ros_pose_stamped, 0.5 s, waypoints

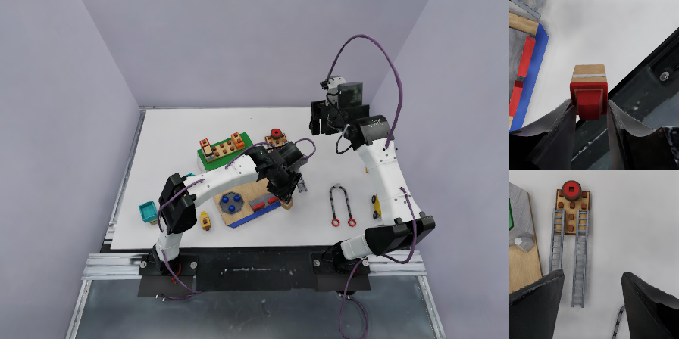R 370 -212 328, 78 20 -59, 24 -97 0, 52. L 192 -104 150, 7 -45 -89, -60 -74 32, 30. Camera -173 14 950, 51 -2 -86, -1 -100 1
right_pose: {position: {x: 0.3699, y: -0.2117, z: 0.3282}, orientation: {x: -0.886, y: -0.109, z: -0.448, w: 0.056}}
right_gripper: {position: 0.0517}
left_pose: {position: {x: 0.1921, y: -0.1041, z: 0.1503}, orientation: {x: 0.926, y: -0.298, z: 0.106, w: 0.208}}
left_gripper: {position: 0.0303}

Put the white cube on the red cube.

right_pose: {position: {x: 0.2938, y: -0.1533, z: 0.2981}, orientation: {x: -0.867, y: -0.143, z: -0.477, w: -0.008}}
left_pose: {position: {x: 0.2288, y: -0.0684, z: 0.1734}, orientation: {x: 0.948, y: -0.008, z: 0.021, w: 0.317}}
left_gripper: {position: 0.0170}
